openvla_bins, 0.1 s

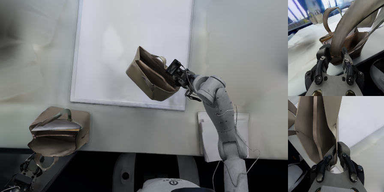R 139 -100 1334, -53 -31 79, 62 -78 11, 3. L -480 274 1316, 40 -90 16, 87 43 25, 31. Camera 1598, 4 -6 -100

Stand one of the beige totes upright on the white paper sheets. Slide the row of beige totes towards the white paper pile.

129 127 129 126 128 130 0 128 128 128 128 128 128 0
